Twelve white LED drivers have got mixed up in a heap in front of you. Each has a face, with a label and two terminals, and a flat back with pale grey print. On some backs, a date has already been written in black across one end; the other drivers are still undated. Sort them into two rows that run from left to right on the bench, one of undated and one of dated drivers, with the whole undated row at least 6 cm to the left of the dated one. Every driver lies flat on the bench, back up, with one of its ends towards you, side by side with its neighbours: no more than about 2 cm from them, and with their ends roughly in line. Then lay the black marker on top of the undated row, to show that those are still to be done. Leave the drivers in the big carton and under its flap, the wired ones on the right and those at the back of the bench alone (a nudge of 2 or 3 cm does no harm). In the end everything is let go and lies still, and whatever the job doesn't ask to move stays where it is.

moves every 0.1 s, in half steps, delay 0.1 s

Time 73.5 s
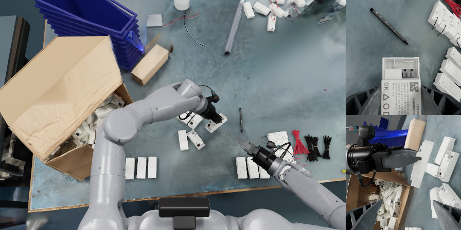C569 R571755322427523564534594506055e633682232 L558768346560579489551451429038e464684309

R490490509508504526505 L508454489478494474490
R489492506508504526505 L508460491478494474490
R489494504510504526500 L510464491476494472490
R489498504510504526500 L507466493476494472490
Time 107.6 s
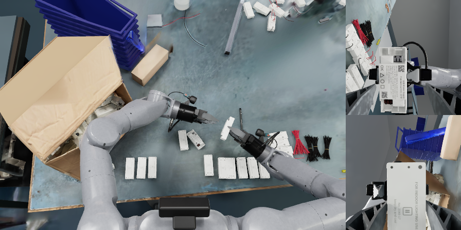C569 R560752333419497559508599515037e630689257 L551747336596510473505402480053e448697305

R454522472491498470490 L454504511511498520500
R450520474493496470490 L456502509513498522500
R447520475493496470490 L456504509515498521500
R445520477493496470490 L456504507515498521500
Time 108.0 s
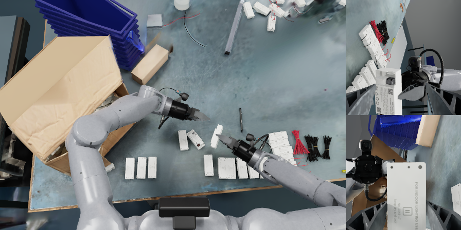C569 R550759327420521556531595508037e632686250 L542747338594524476517405473053e440689304

R443518476493496470490 L456506507513496522500
R443518476491494470490 L456504507513496520500
R441518476491494470490 L454504507513498520500
R437518476493494470490 L455506505513498522500
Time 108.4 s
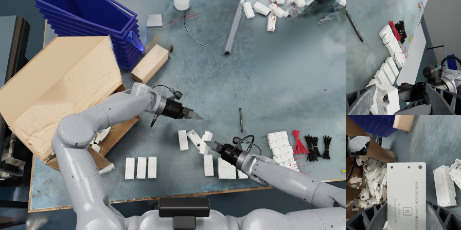C569 R540765322427544552552585502037e632686251 L534748339590540481531412465053e434681302

R435520473493492470490 L457506505513498522500
R434520473493492470490 L457506505513498520500
R434520473493492470490 L455508505513498520500
R430520470490490472490e464524585 L455508505513498520505
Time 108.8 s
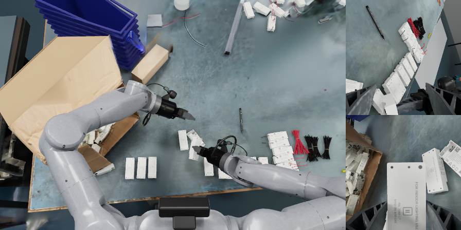C569 R529771317439564547571570498037e629687262 L526749340583554486545421458053e429674299

R430522470490490472490e450528593 L457506505513496522505
R430524468490492472490 L457506505513496522500
R429524466491490470490 L457506503513498520500
R426524468491490470490 L455508505513498520500
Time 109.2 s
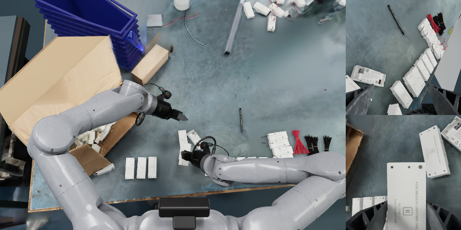C569 R518777312454580539586551496037e618692280 L517750341574567493557433452057e425668296

R430526470491490470490 L455506505513498520500
R432528473491490470490 L455506505513498520500
R435532473491492470490 L457506505513498520500
R441538476491492470490e385536548 L457506503513496520500e494468485
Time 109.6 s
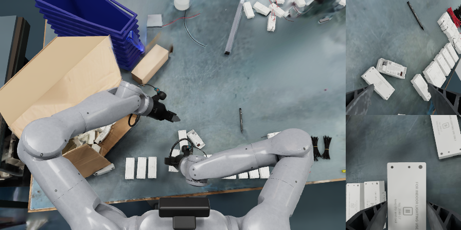C569 R507783306473591531596529496037e597696298 L509752342563578500566446447057e422663292

R445542477491492470490e387538532 L457506503513496522500e494468485
R457548479490492472490 L459506503513498522500
R466546484492492476490 L469504503509498518500
R479536492495496483490 L477504502508498511500
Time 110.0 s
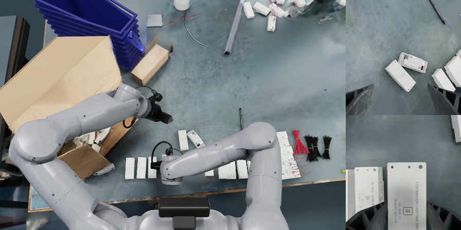C569 R499792302493597524600508499037e576702305 L501753342551586508574461445057e421658290

R487530496498498489490 L480504501508498511500
R492528497497498493490e471502503 L477504502508498515500
R496526497e477500502 L481502503508500513500
R495514503 L490502500505500509500
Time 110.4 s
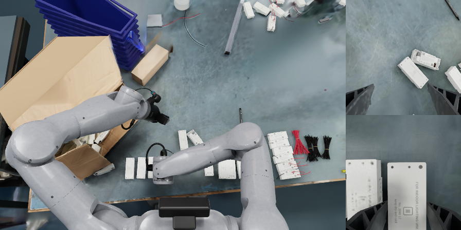C569 R497798301500598521600500500037e568705305 L497754343543589514577471444057e420656288

R496512501 L488504500505498509505
R496512499 L486504502506498511505
R496514499 L486502502506500511500
R496512499 L489502502507500509500
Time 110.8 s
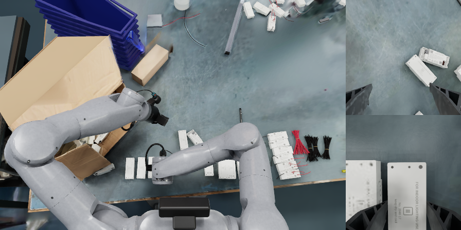C569 R497800302500598521600500501037e566705305 L495754343537591517579479443061e421654288

R498512500 L488502502508498513500
R498512500e492498501 L486504500508498515500
R498510500e491496503 L488502500508500513500
R498506502 L492502501505500507500
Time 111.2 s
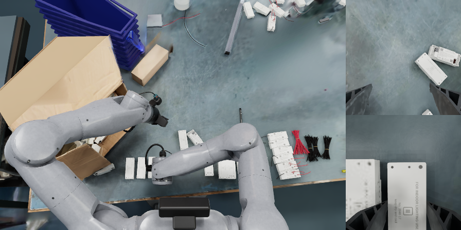C569 R496802301500598521600500501037e565705305 L493754343529593523581489443061e423652288

R500506502 L496502501
R500504500 L494502501
R500504500 L494502501
R500506500 L495502503
R500506500 L495502503
R500504500 L495502503
R500504500 L495502503
R500504500 L495502503
R500504500 L495502503
R500504500
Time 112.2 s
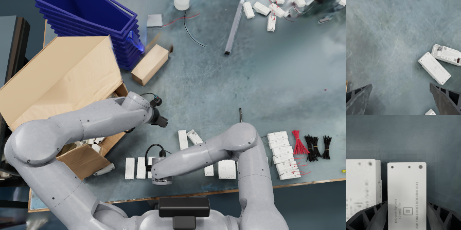C569 R496802301500598521600500501037e565705305 L493754343527593524581491442061e423651288

R500504500
R500504500
R500504500500500500514 L494500501505498509500
R500504500 L488500500509496518500
R500476500 L497498495506500511500
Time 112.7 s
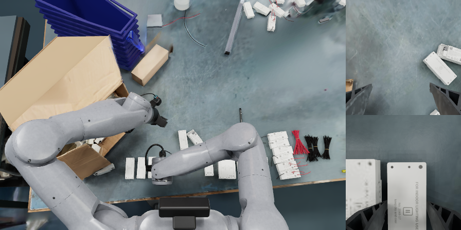C569 R496802301500598521600500501044e565705306 L491755344522594527583496444061e424651288

R498448500500500500492 L503500496
R503432509502498502492
R510432512504494503500
R529446519504490501500
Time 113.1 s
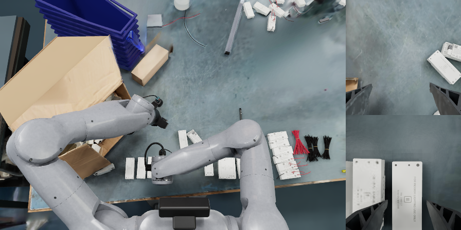C569 R497793301499598521600500503042e567700307 L491755343520594528583500444061e425649289

R542460525502488500500
R554470531502490500500e559450500
R558474530504490501500e562450494
R562478532504488501504
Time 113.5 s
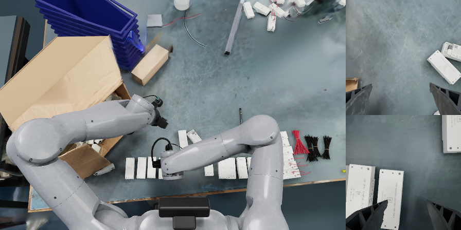C569 R505785305497597522599501512042e577691307 L491755343520594528583500444061e425649289

R562482530504488501500
R564484533504490501505
R562484528502488500500
R562484530502488500500
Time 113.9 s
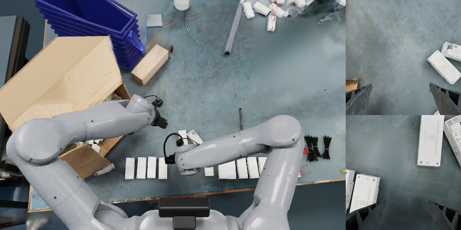C569 R516781310494597524598501522047e590684304 L491755343520594528582500443061e425649289

R562484530504490501500
R560484530504490501500
R557486525502490500500e562488457
R551486525502490500506e555494458
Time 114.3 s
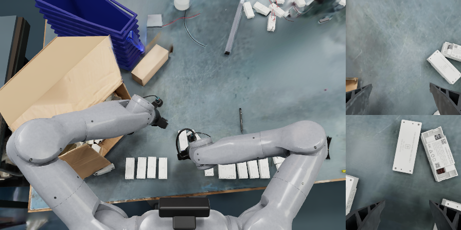C569 R528779315491597525595501532047e602678297 L491755343520594528582500443061e425649289

R543488521502490502506
R538490518502490500505
R536492516502490500500
R530492513504488501500
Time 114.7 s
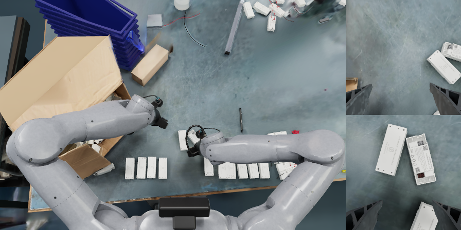C569 R536776319488596525591501540054e611676290 L491755343520594528582500443061e425649289

R528494513504490501500
R515496507
R515496507500494500500
R515496507500490500500
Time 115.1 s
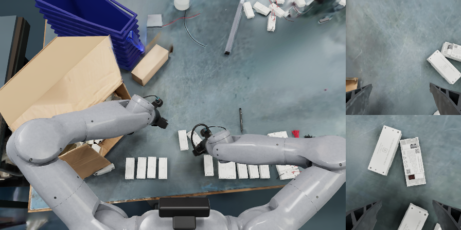C569 R539775321486596526588500547054e615675286 L491755343520594528582500443061e425649289

R515498509502494500500
R513498508502494500505
R513498506502492500505
R513498506502492500500
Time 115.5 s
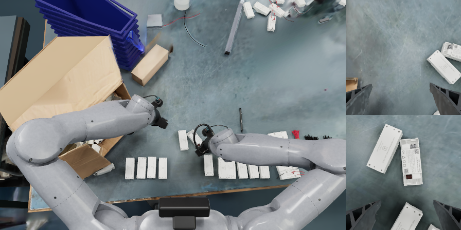C569 R541775322484595525585500553057e617675283 L491755343520594528582500443061e425649289

R513498506500492500500
R513498506502490500500
R511498508502494500500
R508500501
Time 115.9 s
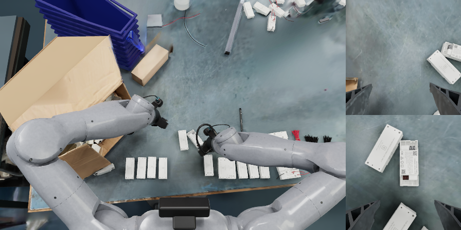C569 R543774322482595525581500559059e619674281 L491755343520594528582500443061e425649289

R504500503
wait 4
R496524510504500503500 L516496501495500491500
R489546518507500505500 L533494499491500480500
R486560514505500505500 L538492502490498476500
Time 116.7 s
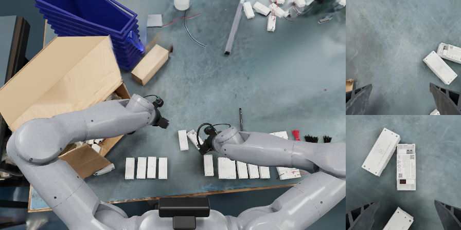C569 R543776325480594528581500559059e618676282 L494754343524594526582495443061e425650289

R481562515505500505500 L538494502490498476500
R481562515507500505500 L538492502490498476500
R482564513507498505500 L538492504487498478500
R484564512 L538492504487498478500
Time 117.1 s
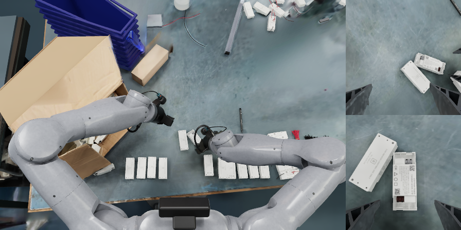C569 R540788330476591535581499558059e614682287 L502753343540590519580476445061e423654290

R484564514e472544524 L538494504490498476500
R484554514e475540518 L538494502490498476500
R484546510 L538494502490498476500
R487530506 L540492503490498476500
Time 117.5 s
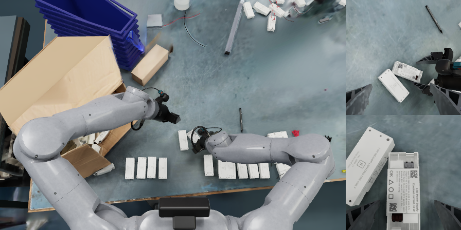C569 R537799333476591535581499559059e609689291 L510752343554583512575458448061e423658292

R489520504 L538492502490498476500
R491510503500500502463 L540492504490498476500
R496504501500500502463 L540494504487498478500
R496500499500500502476 L540494503487498478500
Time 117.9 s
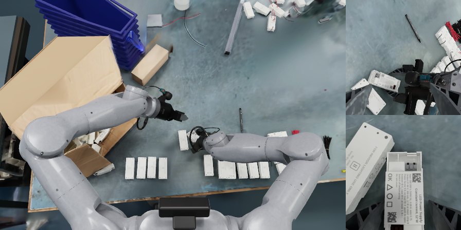C569 R536803334475591534581500559041e607691293 L518750343568573506566442453061e424663294

R498500500500500500486 L540494503490498476500
R498476500500500500486 L538494502490498476500
R498452500500500500486 L538494502487498478500
R499436506502504514490 L538494502489500478500
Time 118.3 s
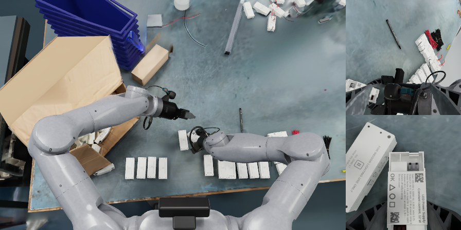C569 R536800333476591533581500559037e608690292 L526748343579561501556428459061e426669297

R501434508500508526490 L538494502490500476500
R513440506497512532490 L534494502490498476500
R517440509498514536490 L532494501490498476500
R525444508498516536490 L528496503488498476500
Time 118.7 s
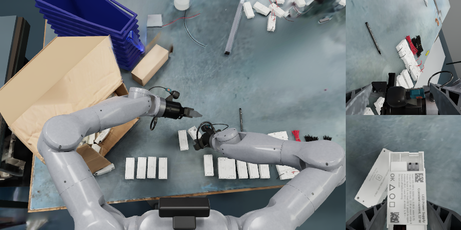C569 R536788333460585533582517555037e617686284 L534747343589546497542417465061e428676299

R527446508498516536490 L526498504487498478500
R529446509498514536490 L522498504489498478500
R533448509498514534490 L520496501490498476500
R537448512498516534490 L516498501488498476500
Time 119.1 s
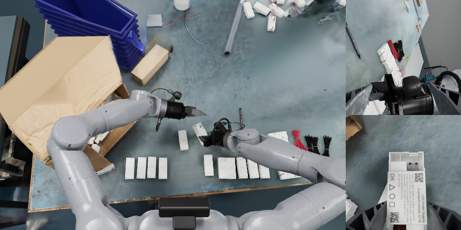C569 R540777334442573535579540547037e625684271 L539745343595530495528408472061e431683301

R537450510496516536490 L516498503487498478500
R539452510496514536490 L514498502487498478500
R541454511498514534490 L512496502490500476500
R539458508496516534490 L506502501494500487500
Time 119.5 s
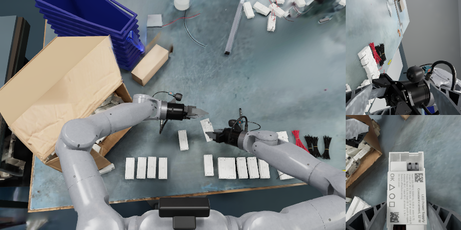C569 R546767335427557539569561539037e630684260 L542744343599513494511403480061e434691302

R536460506496516536490 L502504502
R534464505496514534490 L499498504
R532470505496514534490 L500498502
R526474504496514534490 L502496502
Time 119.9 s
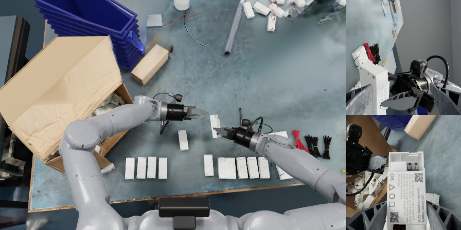C569 R552758336419537545553579531037e631684254 L542745343599509494508402482061e435693302

R522480500495512534490
R520484499496512534490
R516488501496512534490
R507498497495506519490
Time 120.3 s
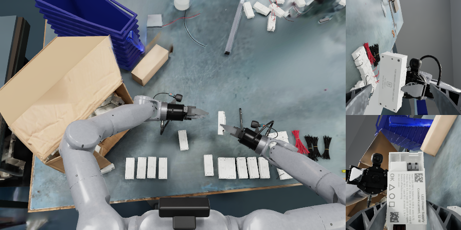C569 R556752337417516553533591525037e631686254 L542745343599509494508402482061e435693302

R505498497497504520490
R506490501498508526490
R504500499495506517490e497516504
R503498496497506520490e497518504
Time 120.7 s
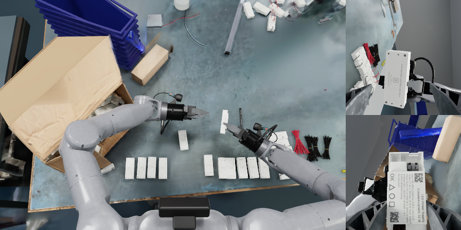C569 R558750337418503557519596522037e631688256 L542745343599509494508402482061e435693302

R507494497498508526490
R503502496496506522490
R500498500496508526490
R502494500495510534490
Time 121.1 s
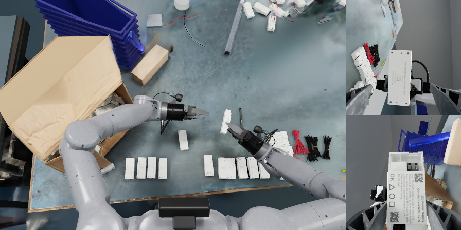C569 R559748338422490562503598519037e630691258 L542745343599509494508402482061e435693302

R499500496497504520490
R495506495
hold
hold
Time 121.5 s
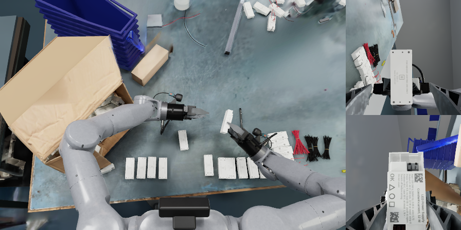C569 R560747337425483564493598518037e629693260 L542745343599509494508402482061e436694302

hold
L523504498
L545506497
L558506493500502500496
L558506495
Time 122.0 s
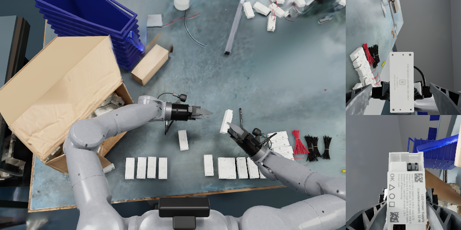C569 R559747337425483564493598518037e628693260 L548745343599509494508402482061e439695303

L558506495500502498495
L558506493
L554506495
L550504494
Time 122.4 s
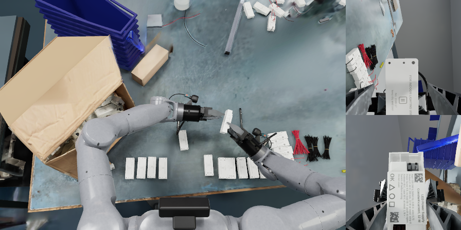C569 R559747337425483564492598518037e628693260 L560746342599509493507402482056e447697305

L527504496500502500467
L509502497500502500467
L498502502500500500481
L498502500500498500486
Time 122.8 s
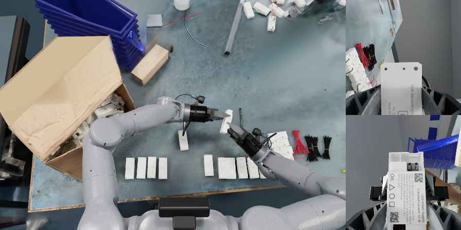C569 R559747337425482564492598518037e628693260 L565747342599509492507402482037e451698305

L498502500500500500486
L498500500500500500486
R500500500500500500516 L500500502
R500500500500500500516
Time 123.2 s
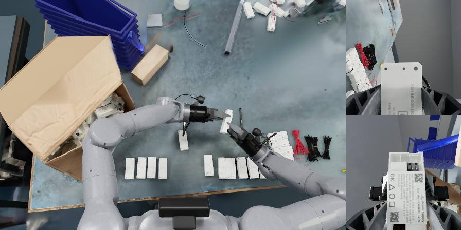C569 R559747337425482564492598518038e628693260 L565747342599509492507402482037e451698305

R500500500500500500512
hold
hold
hold
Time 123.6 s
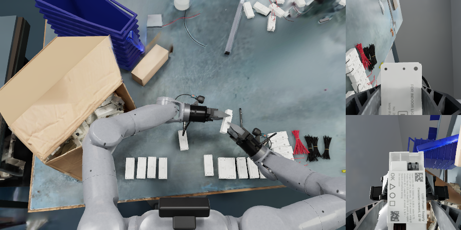C569 R559747337425482564492598518052e629693260 L564747342599509492507402482037e450698305

hold
R519504483 L476500500499498504490
R540510466 L451500500500498510490
R553518460497500493500 L437512492503494521490
R549518463494500489500 L438524480503492531490
R537514470491498480500 L443530466501492533490
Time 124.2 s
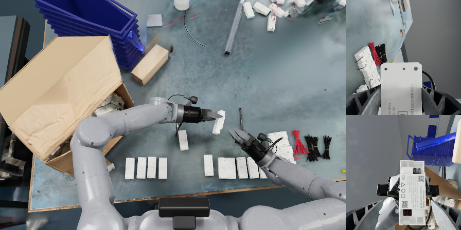C569 R566749331424484563494598517052e630692256 L556749341598520496519404482037e442693304

R522512475490494474500 L447530465503492533490
R514508478490494472500 L450532461503492533490
R508510479491496470500 L452530462501492533490
R501508482492496472500 L454534460501492533490
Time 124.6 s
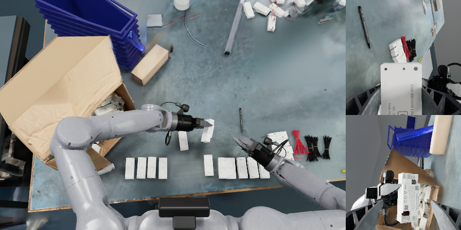C569 R569754325419505559512599509052e632686246 L545757334590544502544412482037e432683301

R497508481492494472500 L454534460503494533490
R493508483490494472500 L454536458502494535490
R490508484490494472500 L456534460502492535490
R486508484490492472500 L456534458501492533490
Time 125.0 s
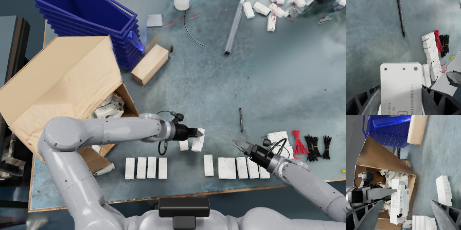C569 R567757320420527553533594502052e633682236 L536765326575565508566426485037e428677299

R486508486490492472500 L454534460501492533490
R484508487492494472500 L454536460503494533490
R482508487492494472500 L456536458503494533490
R480510485490492472505 L456538456501492533490
